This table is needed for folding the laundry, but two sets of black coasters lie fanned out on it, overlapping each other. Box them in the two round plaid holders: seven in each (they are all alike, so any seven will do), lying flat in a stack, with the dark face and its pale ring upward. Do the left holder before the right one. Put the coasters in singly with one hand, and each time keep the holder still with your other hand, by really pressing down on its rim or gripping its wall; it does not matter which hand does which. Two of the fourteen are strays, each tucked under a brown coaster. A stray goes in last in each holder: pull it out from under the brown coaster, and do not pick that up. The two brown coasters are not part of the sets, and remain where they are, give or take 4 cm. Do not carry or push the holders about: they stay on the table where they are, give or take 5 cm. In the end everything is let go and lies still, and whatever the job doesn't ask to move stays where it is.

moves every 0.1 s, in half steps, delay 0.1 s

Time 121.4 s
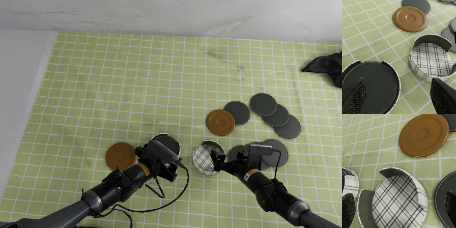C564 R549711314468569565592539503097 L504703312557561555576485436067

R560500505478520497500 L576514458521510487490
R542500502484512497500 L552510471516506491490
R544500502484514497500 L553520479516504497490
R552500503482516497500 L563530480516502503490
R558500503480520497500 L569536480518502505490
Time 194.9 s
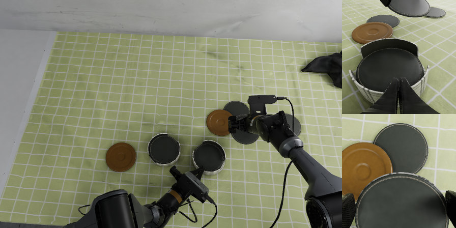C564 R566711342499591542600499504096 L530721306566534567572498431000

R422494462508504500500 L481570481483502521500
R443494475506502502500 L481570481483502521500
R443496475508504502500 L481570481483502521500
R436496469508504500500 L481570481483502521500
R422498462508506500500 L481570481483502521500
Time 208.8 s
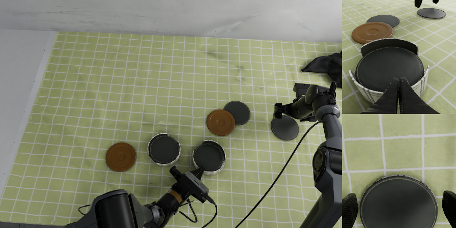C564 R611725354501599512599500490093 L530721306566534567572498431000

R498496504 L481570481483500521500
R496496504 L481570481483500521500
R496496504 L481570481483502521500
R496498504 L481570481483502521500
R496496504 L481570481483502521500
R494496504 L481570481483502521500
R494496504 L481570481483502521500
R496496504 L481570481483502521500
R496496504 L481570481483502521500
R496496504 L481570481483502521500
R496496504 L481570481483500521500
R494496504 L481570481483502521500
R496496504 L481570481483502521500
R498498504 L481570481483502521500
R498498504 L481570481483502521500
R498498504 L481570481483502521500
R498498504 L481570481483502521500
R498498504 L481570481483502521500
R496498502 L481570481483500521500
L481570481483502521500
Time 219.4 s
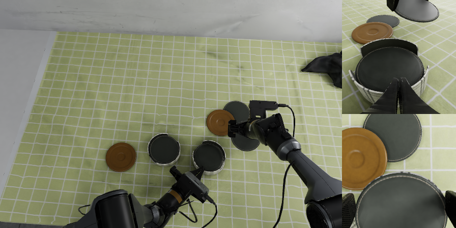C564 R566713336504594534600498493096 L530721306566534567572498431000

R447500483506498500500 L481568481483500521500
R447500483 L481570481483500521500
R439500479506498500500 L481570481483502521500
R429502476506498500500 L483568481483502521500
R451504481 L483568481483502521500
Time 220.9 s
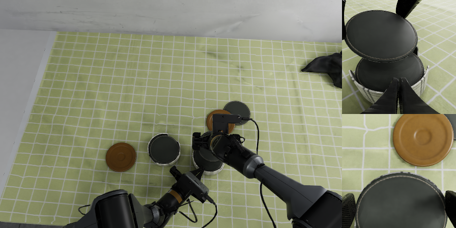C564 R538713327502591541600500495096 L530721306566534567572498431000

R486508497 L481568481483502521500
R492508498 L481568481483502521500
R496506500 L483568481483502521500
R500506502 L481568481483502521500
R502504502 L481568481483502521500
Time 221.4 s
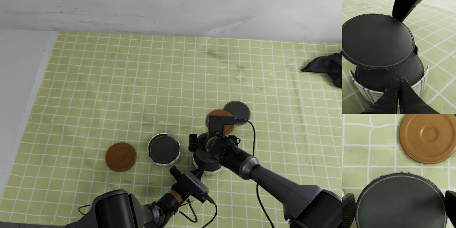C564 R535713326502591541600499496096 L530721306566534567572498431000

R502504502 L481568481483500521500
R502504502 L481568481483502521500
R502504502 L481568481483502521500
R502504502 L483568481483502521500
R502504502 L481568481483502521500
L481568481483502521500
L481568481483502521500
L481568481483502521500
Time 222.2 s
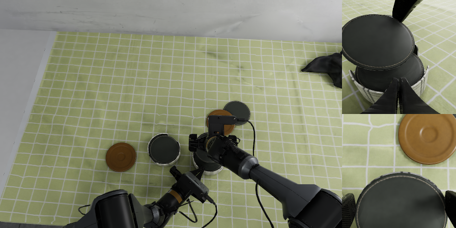C564 R536714326503591541600498496096 L530721306566534567572498431000

L481568481483502521500
L481568481483500521500
R500508492 L481568481483502521500
R501516484 L481568481483502521500
R501516486 L483568481483502521500
R503518482 L481568481483502521500
R499516482 L481568481483502521500
R497516482 L481568481483502521500
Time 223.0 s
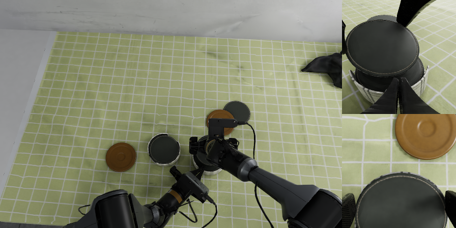C564 R537716324505591540600496495096 L530721306566534567572498431000

R497508488 L481568481483502521500
R497506488 L481568481483502521500
R497506486 L481568481483502521500
R497508482 L481568481483500521500
R497506484 L481568481483502521500
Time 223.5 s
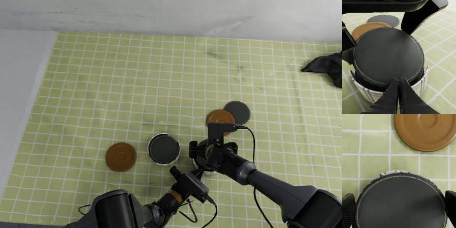C564 R537718322506592540600496495096 L530721306566534567572498431000

R497502488 L481568481483502521500
R496498492 L483568481483502521500
R496496496 L481568481483502521500
R498496496 L481568481483502521500
R498498496 L481568481483502521500
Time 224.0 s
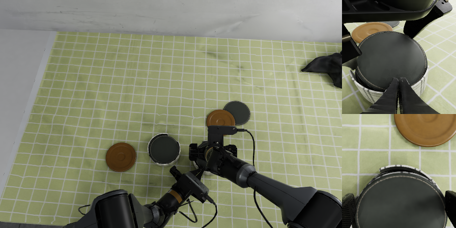C564 R537719320506592540600496495096 L530721306566534567572498431000

R498498496 L481568481483502521500
R498498496 L481568481483502521500
R498498496 L481568481483502521500
R498498496 L481568481483502521500
L481568481483500521500
L481568481483502521500
L481568481483502521500
L483568481483502521500
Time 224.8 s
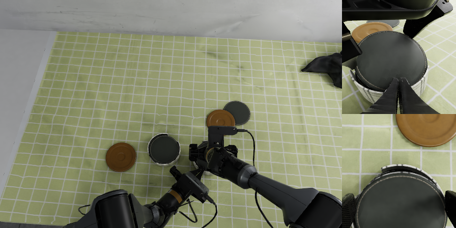C564 R536719320504591541600497496096 L530721306566534567572498431000

L481568481483502521500
R500500500500500500514 L481568481483502521500
L481568481483502521500
L481568481483502521500
L481568481483500521500
L481568481483500521500
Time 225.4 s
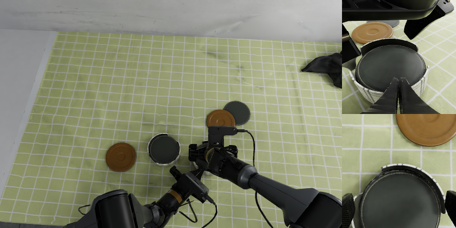C564 R536719320504591541600498496098 L530721306566534567572498431000

L481568481483502521500
R513484517500504500500 L483568481483502521500
R524470533498510500500 L483568481483502521500
R543466562494518502500 L481568481483502521500
R563472581490526501500 L481568481483502521500
R575490594486532501500 L481568481483502521500
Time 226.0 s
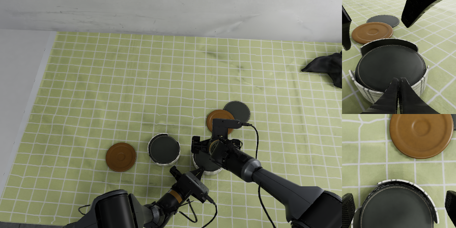C564 R540714326504592540599500489098 L530721306566534567572498431000

R580508598484534499500 L481568481483502521500
R582518598482534501500 L481568481483500521500
R582520598484534503500 L481568481483502521500
R582522598482534505500 L481568481483502521500
R580524598482534505500 L483568481483502521500
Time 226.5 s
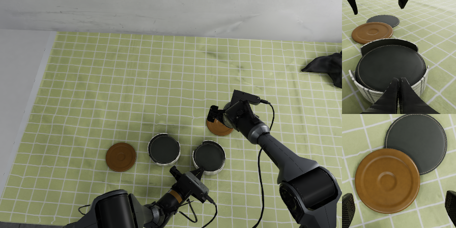C564 R555715348511595530594500465098 L530721306566534567572498431000

R573528586482530505500 L481568481483502521500
R564534573482526507500 L481568481483502521500
R549536551482520507500 L481568481483500521500
R536534538484514507500 L481568481483502521500
R521522519488508505495 L481568481483502521500
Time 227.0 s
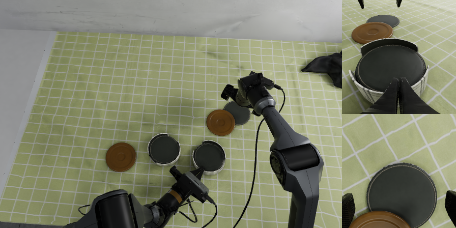C564 R568721365512598518585499447098 L530721306566534567572498431000

R510512507492502504495 L483568481483502521500
R504504500496500502495 L481568481483502521500
R504502500 L481568481483502521500
R504502500 L481568483483500521500
R504502500 L481568481483502521500
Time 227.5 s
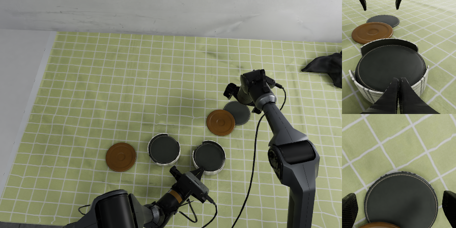C564 R569723367511598515583499445092 L530721306566534567572498431000

R504502500 L481568481483502521500
R504502500 L483568481483502521500
R504502500498500500506 L481568481483500521500
R504502500498500500506 L481568481483502521500
R504502500 L483568481483502521500
R504504500 L483568481483502521500
R504504500 L481568481483502521500
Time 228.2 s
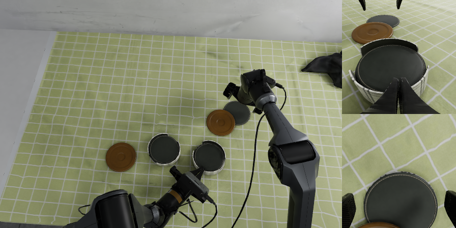C564 R570723367511598515583499445097 L530721306566534567572498431000

L481568481483502521500
L481568481483502521500
L481568481483502521500
L481568483483500521500
L481568483483500521500
L481568481483502521500
L483568481483502521500
L483568481483502521500
L481568481483502521500
R505518510498500500500 L481568481483502521500
R509532520496500502500 L481568481483502521500
R509532518 L481568483483502521500
R506528506494500502500 L481568483483500521500
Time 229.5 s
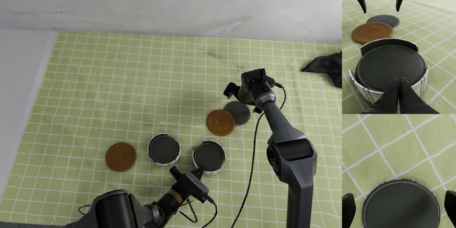C564 R571726369510599513583498445097 L530721306566534567572498431000

R500524500 L481568481483502521500
R496516496 L481568481483502521500
R494512494 L483568481483502521500
R491508486 L481568481483502521500
R487506485 L481568481483502521500
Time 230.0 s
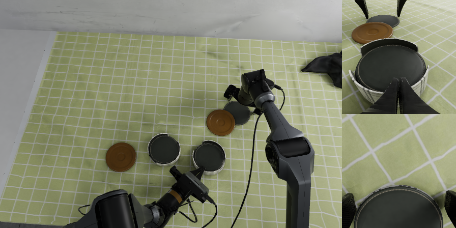C564 R572730368510599510583497445097 L530721306566534567572498431000

R485500489 L481568481483502521500
R485500487 L481568483483500521500
R483500483 L481568481483500521500
R483500485 L481568481483502521500
R485500487 L483568481483502521500
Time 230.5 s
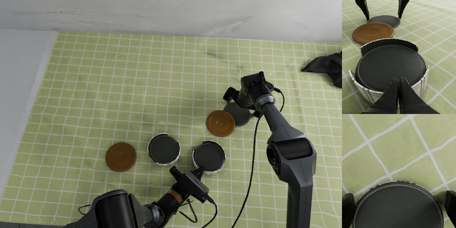C564 R571731366509599510583498445097 L530721306566534567572498431000

R487500491 L483568481483502521500
R490500493500500500495 L481568481483502521500
R492500494500500500495 L481568481483502521500
R492500496500500500490 L481568481483500521500
R494500496500500500490 L481568481483502521500
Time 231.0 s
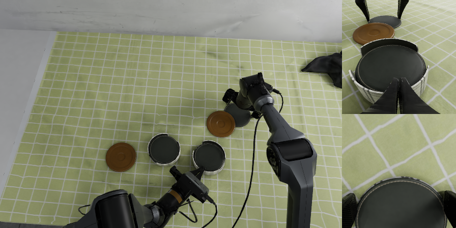C564 R570731365509599510583498445093 L530721306566534567572498431000

R494500496500500500490 L481568481483502521500
R492500496500500500495 L483568481483502521500
R494500496500500500495 L481568481483502521500
R492498496500500500495 L481568481483502521500
R492500498502500500505 L481568481483500521500
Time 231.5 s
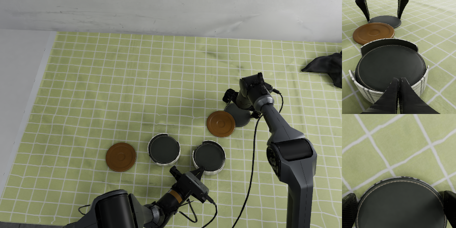C564 R570731365509599510583498445092 L530721306566534567572498431000

R494500498 L481568481483502521500
R494500496 L481568481483502521500
R494500496 L483568481483502521500
R492500496 L481568481483502521500
R494500496 L481568481483502521500
R494500496 L481568481483500521500
R494500496 L481568481483500521500
R494500496 L481568481483502521500
R494500496 L483568481483502521500
R494500496 L483568481483502521500
R494500498 L481568481483502521500
R496498500 L481568481483502521500
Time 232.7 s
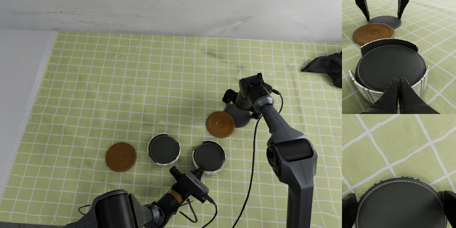C564 R569731365509599510583498445092 L530721306566534567572498431000

L481568481483502521500
L481568481483500521500
L481568481483500521500
R498494500 L481568481483502521500
R498490500 L483568481483502521500
R498484500508500496500 L483568481483502521500
R502478502515500489500 L481568481483502521500
R504474506523500485500 L481568481483502521500
R505470512529500482500 L481568481483500521500
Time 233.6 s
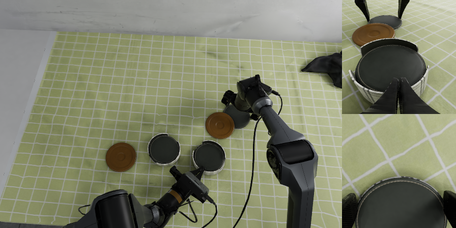C564 R569730363513598513583496445092 L530721306566534567572498431000

R507470514531500482500 L481568481483502521500
R511470515533500482500 L481568481483502521500
R534474532525500489500 L483568481483502521500
R557480547516500493500 L481568481483502521500
R563484549508498498500 L481568481483502521500
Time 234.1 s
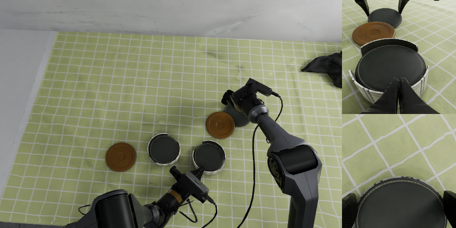C564 R571726365523593529583497444092 L530721306566534567572498431000

R565488546 L481568481483500521500
R529476520502490500500 L481568481483500521500
R498462496500482502500 L481568481483502521500
R470452474498476502500 L483568481483502521500
R454448459498472502500 L483568481483502521500
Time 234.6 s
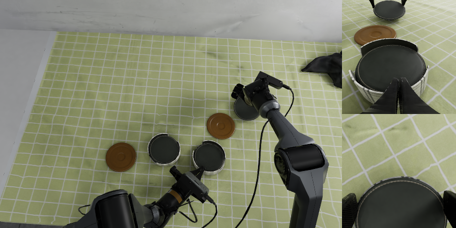C564 R578722369522592532585498448092 L530721306566534567572498431000

R445454453498472502500 L481568481483502521500
R441468447498474502500 L481568481483502521500
R439480445500476500500 L481568481483502521500
R437486443500478500500 L481568481483500521500
R452490461502482502500 L481568481483500521500
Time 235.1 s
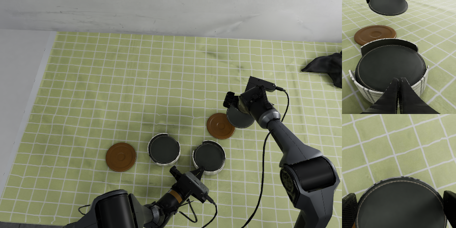C564 R567715358515593533593497463092 L530721306566534567572498431000

R454490462502484502500 L481568481483502521500
R450492459504482502500 L483568481483502521500
R443494449502482500500 L483568481483502521500
R452494461502484500500 L481568481483502521500
R454492461504486502500 L481568481483502521500
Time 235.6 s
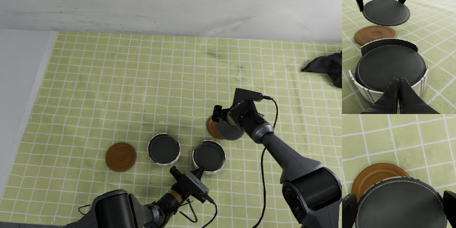C564 R557714348511594534597497475092 L530721306566534567572498431000

R450492457504484502500 L481568481483502521500
R443494449504482502500 L481568481483502521500
R452494463502486502500 L481568481483500521500
R452498463502486502500 L481568481483502521500
R452500459502486500500 L481568481483502521500
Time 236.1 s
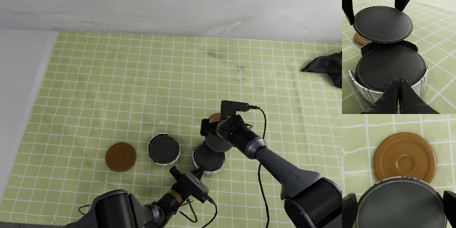C564 R545714336507594535599498487092 L530721306566534567572498431000

R454502461502486500500 L483568481483502521500
R458504466504488502500 L481568481483500521500
R466506474504490502500 L481568481483502521500
R477504485504492502500 L481568481483502521500
R487508489 L483568481483502521500
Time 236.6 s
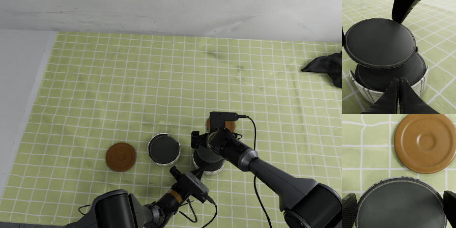C564 R537715328504594535600497495092 L530721306566534567572498431000

R495510488 L481568481483502521500
R497510488 L481570481483502521500
R498506494 L481568481483502521500
R498502494 L481568481483500521500
R498502494 L481568481483500521500
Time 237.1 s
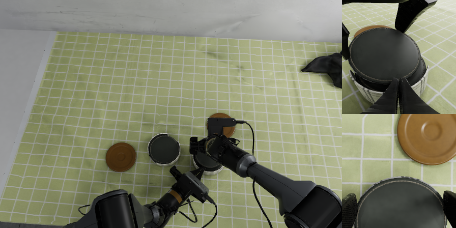C564 R536718324504594535600497497092 L530721306566534567572498431000

R497502490 L481568481483502521500
R495502490 L483568481483502521500
R496502492 L483568481483502521500
R498500496 L481568481483502521500
L481568481483502521500
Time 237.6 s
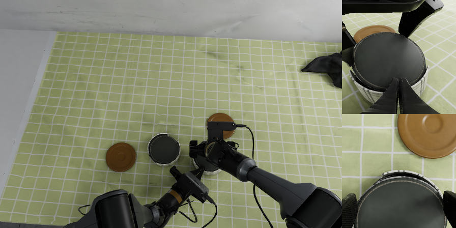C564 R536719322503593536600498497092 L530721306566534567572498431000

L481568481483502521500
L481570481483502521500
L481570481483500521500
L481568481483500521500
L481568481483502521500
L483568481483502521500
R498500502500500500514 L483568481483502521500
R498500502500500500508 L481570481483502521500
